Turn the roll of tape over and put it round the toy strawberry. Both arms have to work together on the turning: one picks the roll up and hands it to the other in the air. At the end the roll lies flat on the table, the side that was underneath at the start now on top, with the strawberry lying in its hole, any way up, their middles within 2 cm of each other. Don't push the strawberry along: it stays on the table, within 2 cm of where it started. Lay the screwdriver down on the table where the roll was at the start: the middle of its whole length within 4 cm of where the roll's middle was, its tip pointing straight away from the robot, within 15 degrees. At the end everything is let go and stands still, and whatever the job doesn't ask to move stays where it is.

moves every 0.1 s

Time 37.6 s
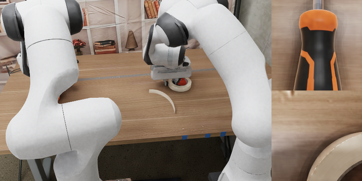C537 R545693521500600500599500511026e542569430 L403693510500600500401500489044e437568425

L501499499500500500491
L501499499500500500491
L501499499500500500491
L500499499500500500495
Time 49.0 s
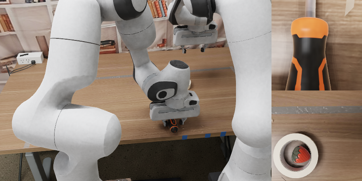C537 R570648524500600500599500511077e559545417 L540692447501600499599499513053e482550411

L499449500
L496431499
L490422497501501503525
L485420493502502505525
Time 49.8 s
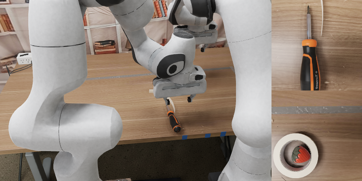C537 R570648524500600500599500511077e559545417 L543665449503600501599497512076e475536395

L486499491498501504500
L487499492499501503500
L490497494
L493496496
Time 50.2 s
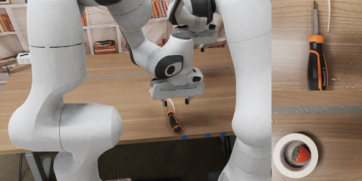C537 R570648524500600500599500511077e559545417 L540666447501600499599499512076e474535394

L497496498
L499496499
hold
hold
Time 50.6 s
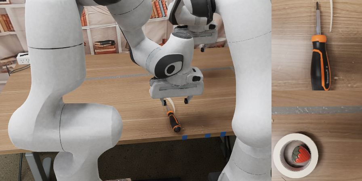C537 R570648524500600500599500511077e559545417 L539665447500600500599500511076e474534393

hold
L501502501
L501502501
L501502501
L501502501
L501502501
L501502501
L501502501
L501502501
L501502501
L501502501
L501501501
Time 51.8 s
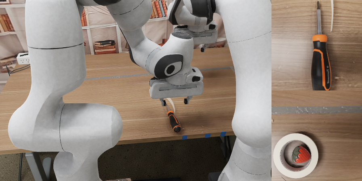C537 R570648524500600500599500511077e559545417 L539665447500600500599500511076e474534393

L502500501
L502500501
L502499501
L502499501
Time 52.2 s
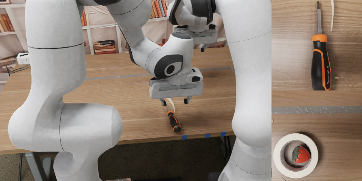C537 R570648524500600500599500511077e559545417 L539665447500600500599500511076e474534393

L502500501
hold
hold
hold
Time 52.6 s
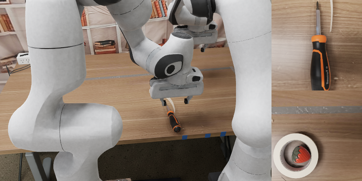C537 R570648524500600500599500511077e559545417 L540665447500600500599500511076e474535393

hold
hold
hold
hold
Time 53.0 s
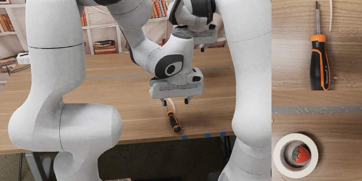C537 R570648524500600500599500511077e559545417 L540665447500600500599500511076e474535393

done
